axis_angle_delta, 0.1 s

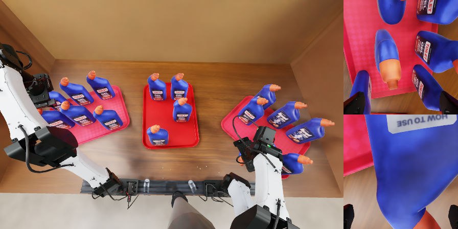R 146 -345 68, 14 -18 -97, -92 -38 -7, 90. L 319 477 280, 20 13 -97, 90 37 23, 72. Camera 5 6 811, 42 -1 -91, 1 -100 1

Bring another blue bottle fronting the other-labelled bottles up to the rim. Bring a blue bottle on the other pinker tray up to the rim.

right position: -0.3 -0.2 -1.2; rotation: -0.17 0.98 -0.12 1.2
left rotation: 0.56 -0.79 -0.27 0.1; gripper: 7.2
